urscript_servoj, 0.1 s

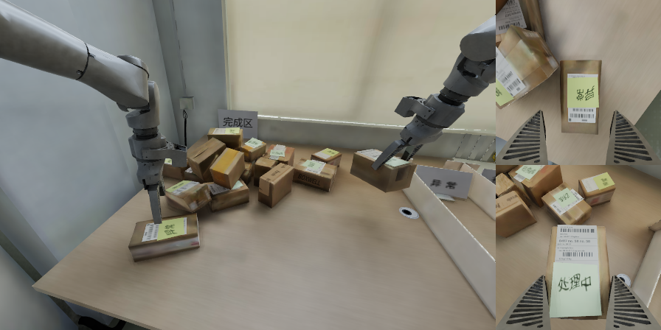R joints 83 -46 -148 -59 86 -59 43, 626 -459 257, 31 9 -95, 30 -95 0, 112. L joints -84 33 151 -94 -60 41 -55, 524 299 166, -1 8 -100, -97 -25 -1, 119. Base. Camera 43 26 595, 86 -1 -51, -1 -100 0
servoj([1.4407, -0.8022, -2.5871, -1.0353, 1.5065, -1.0344, 0.7418]) # right
rq_move(16) # right
servoj([-1.4670, 0.5803, 2.6292, -1.6381, -1.0392, 0.7188, -0.9592]) # left
rq_move(2) # left
set_base([0.000, 0.000, 0.0000])

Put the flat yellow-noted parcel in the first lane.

rq_move(97) # right
servoj([-1.4462, 0.5780, 2.6265, -1.6407, -1.0399, 0.7193, -0.9392]) # left
rq_move(0) # left
